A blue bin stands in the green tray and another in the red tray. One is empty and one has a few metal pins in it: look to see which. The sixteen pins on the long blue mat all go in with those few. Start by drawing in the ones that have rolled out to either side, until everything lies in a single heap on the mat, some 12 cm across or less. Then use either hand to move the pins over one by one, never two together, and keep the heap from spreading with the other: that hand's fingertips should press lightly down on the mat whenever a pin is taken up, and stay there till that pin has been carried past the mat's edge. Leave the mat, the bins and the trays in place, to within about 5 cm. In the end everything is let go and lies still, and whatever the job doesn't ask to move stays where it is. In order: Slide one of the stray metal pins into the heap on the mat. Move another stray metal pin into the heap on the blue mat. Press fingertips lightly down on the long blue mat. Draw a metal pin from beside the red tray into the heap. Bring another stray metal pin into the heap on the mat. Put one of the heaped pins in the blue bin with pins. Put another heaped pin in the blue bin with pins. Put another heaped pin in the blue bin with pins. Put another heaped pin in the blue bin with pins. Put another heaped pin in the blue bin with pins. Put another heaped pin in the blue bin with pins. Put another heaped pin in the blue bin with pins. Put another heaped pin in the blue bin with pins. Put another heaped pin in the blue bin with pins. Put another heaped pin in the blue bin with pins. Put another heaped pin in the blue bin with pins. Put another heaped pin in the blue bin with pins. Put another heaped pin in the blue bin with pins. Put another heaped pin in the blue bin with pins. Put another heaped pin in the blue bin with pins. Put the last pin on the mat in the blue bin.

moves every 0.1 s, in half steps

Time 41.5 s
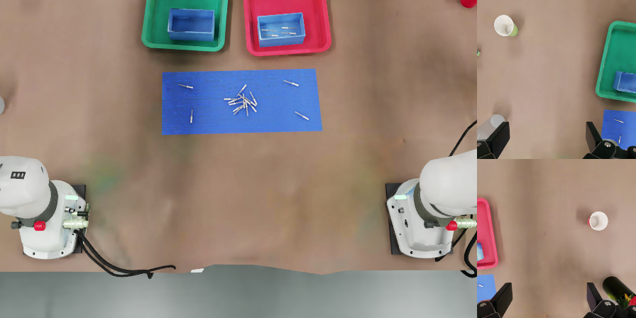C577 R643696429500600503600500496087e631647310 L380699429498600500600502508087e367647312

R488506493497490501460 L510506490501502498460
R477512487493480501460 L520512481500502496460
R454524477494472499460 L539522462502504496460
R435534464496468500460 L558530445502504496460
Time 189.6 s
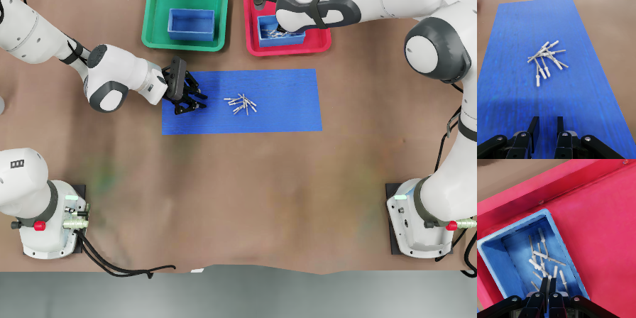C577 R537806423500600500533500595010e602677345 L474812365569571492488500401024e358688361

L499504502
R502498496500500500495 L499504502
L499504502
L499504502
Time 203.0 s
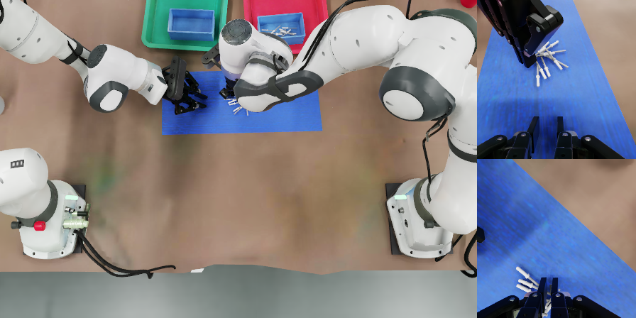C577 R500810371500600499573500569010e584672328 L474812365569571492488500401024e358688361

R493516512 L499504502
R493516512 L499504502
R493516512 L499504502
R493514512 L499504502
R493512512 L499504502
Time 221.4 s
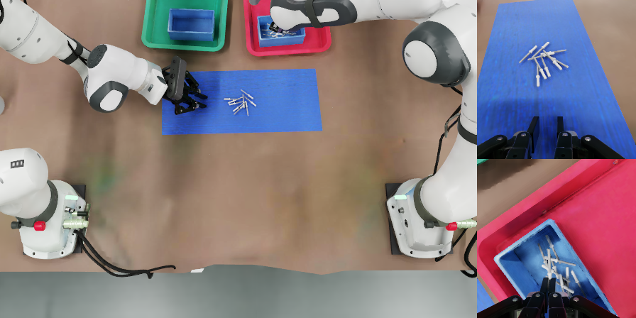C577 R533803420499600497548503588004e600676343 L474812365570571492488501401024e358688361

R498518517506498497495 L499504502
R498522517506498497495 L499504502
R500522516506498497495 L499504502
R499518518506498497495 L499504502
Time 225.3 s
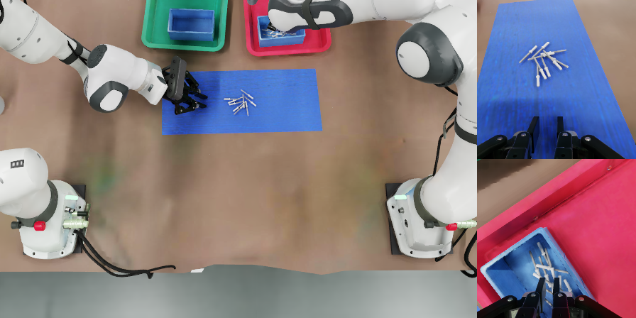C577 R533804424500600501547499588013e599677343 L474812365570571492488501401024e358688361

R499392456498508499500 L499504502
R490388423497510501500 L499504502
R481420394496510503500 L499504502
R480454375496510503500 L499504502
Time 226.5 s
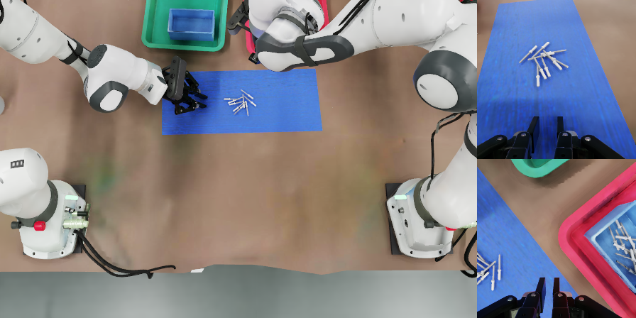C577 R520793390502600500558498581013e597663327 L474812365570571492488501401024e358688361

R484502388500510504500 L499504502
R486500394500510504500 L499504502
R486504394500510504500 L499504502
R487508395500510504500 L499504502
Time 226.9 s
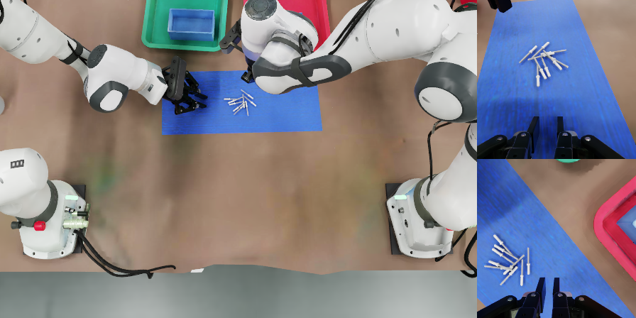C577 R515795376502600500562499579013e595661323 L474812365570571492488501401024e358688361

R488510397500510504500 L499504502
R494530416500510504500 L499504502
R501542436501510503500 L499504502
R508548456501508503500 L499504502
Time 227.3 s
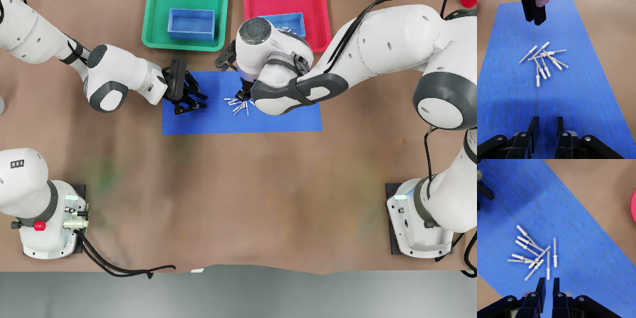C577 R511800365501600500565499576013e593661320 L474812365570571492488501401024e358688361

R511550476501506503500 L499504502
R511548488 L499504502
R510536494 L499504502
R509532496 L499504502
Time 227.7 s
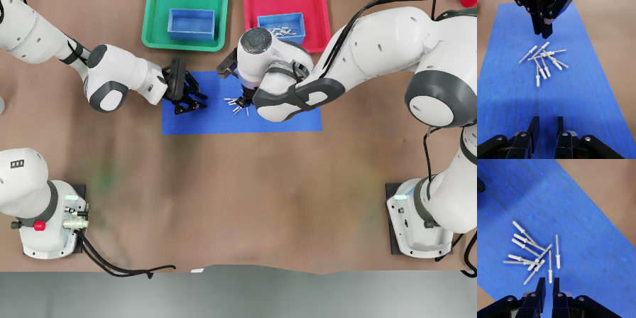C577 R512806363501600500567500574013e591663322 L474812365570571492488501401024e358688361

R507526495 L499504502
R506522494 L499504502
R504520493 L499504502
R504516493 L499504502
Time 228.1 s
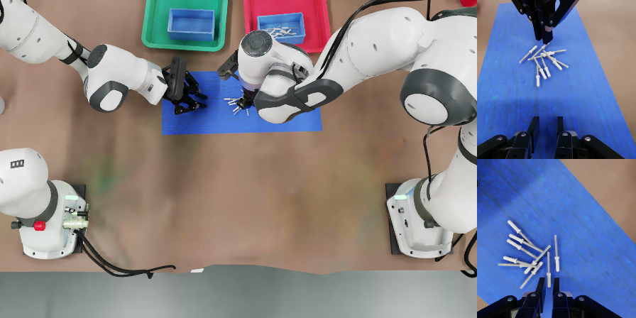C577 R512809363501600500567500574013e590665323 L474812365570571492488501401024e358688361

R504514493 L499504502
R503512495 L499504502
R503512495 L499504502
R505512496 L499504502
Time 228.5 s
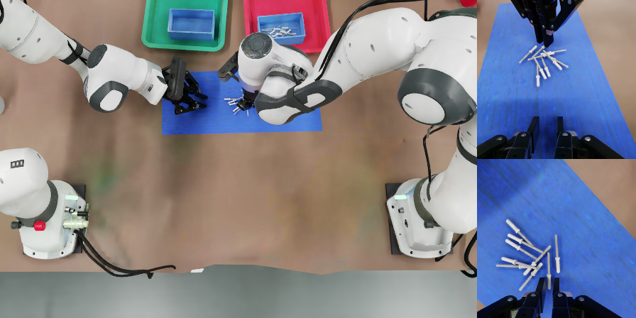C577 R512811363501600500567500574013e589665324 L474812365570571492488501401024e358688361

R502510496 L499504502
R502510496 L499504502
R502508496 L499504502
R502506496 L499504502
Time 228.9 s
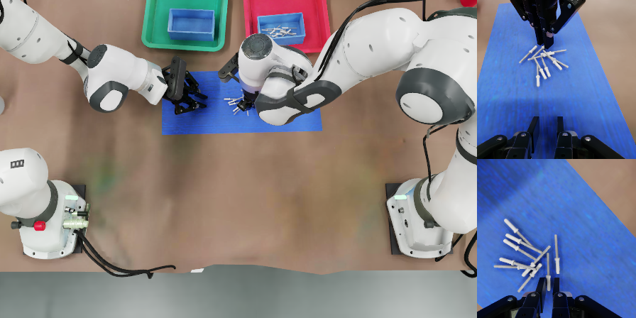C577 R513812363501600500567500574013e588666324 L474812365570571492488501401024e358688361

R502504496 L499504502
R502502496 L499504502
R502502496 L499504502
R505500496 L499504502
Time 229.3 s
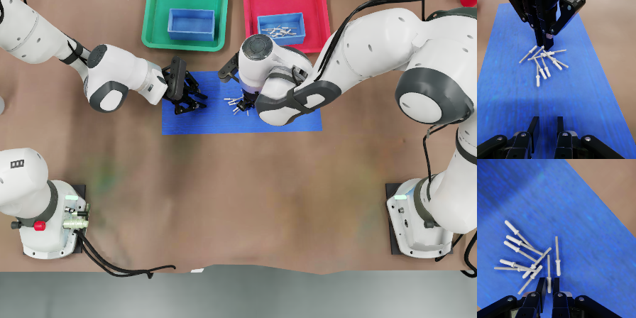C577 R512812363500600500567500574013e588666324 L474812365570571492488501401024e358688361

R505500496 L499504502
R506500497 L499504502
R506500497 L499504502
R506500497 L499504502
R506500494 L499504502
R506500494 L499504502
R505498496 L499504502
R504498497 L499504502
R504498497 L499504502
R504498497 L499504502
R504500497 L499504502
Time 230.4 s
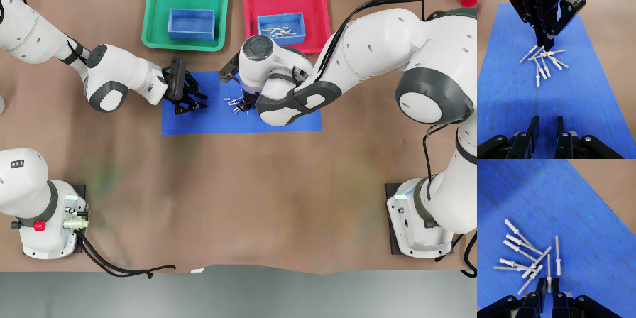C577 R512813363500600500567500574013e588666324 L474812365570571492488501401024e358688361

R504500497500500500486 L499504502
R504500497500500500486 L499504502
R505500496500500500490 L499504502
R503500495500500500495 L499504502
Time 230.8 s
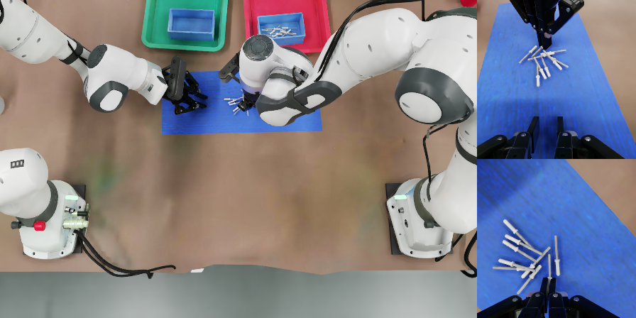C577 R512813363500600500567500574005e588666324 L474812365570571492488501401024e358688361

R503498495500500500495 L499504502
R503498495500500500495 L499504502
R503498495 L499504502
R503498495 L499504502
R503498495 L499504502
R503498495 L499504502
R507484492 L499504502
R512470491 L499504502
R512444491 L499504502
R508418493 L499504502
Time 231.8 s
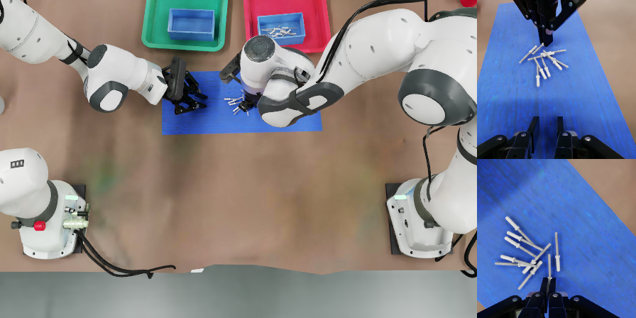C577 R513810362500600501567499575005e590664323 L474812365570571492488501401024e358688361

R516392520498496499495 L499504502
R528376545496494498495 L499504502
R541400571496492498495 L499504502
R544430586494490499495 L499504502
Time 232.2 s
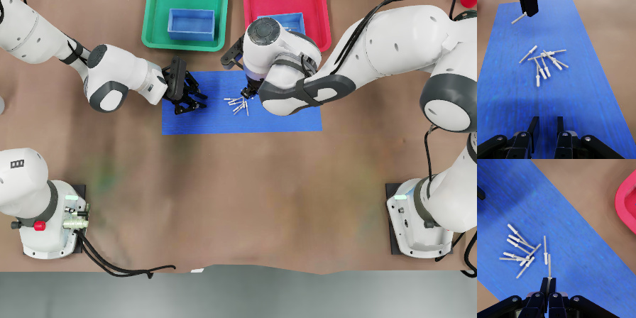C577 R516796369500600503566497575005e596659319 L474812365570571492488501401024e358688361

R542458589494490499495 L499504502
R527480567491490500495 L499504502
R521486569491490500495 L499504502
R517488573491490500495 L499504502
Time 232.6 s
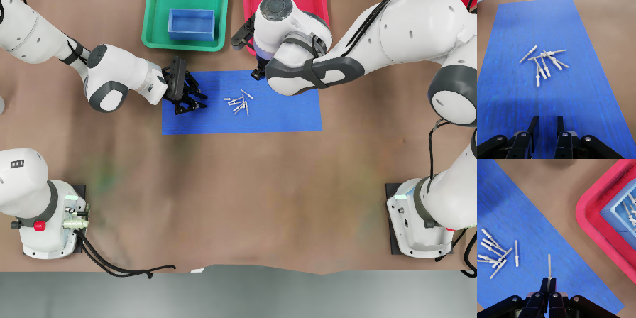C577 R522792380500600504564497577005e599658320 L474812365570571492488501401024e358688361

R517488585491490500495 L499504502
R512492573491490500495 L499504502
R514492578490490501495 L499504502
R515492584490490501495 L499504502
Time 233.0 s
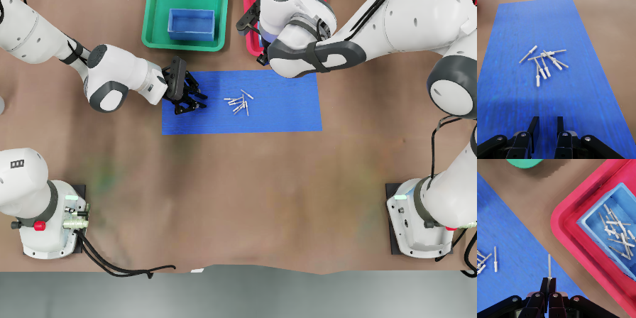C577 R526791391501600504562496578005e601659324 L474812365570571492488501401024e358688361

R518492592490490501495 L499504502
R514494578492492502495 L499504502
R513496580492490502495 L499504502
R514500583492490502495 L499504502
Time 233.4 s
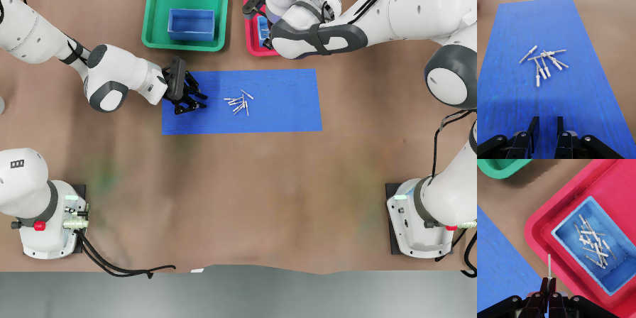C577 R530790402501600504560496580005e602661328 L474812365570571492488501401024e358688361

R518500592490490501495 L499504502
R514502578490490501495 L499504502
R514518578490490501495 L499504502
R514532578492490502495 L499504502
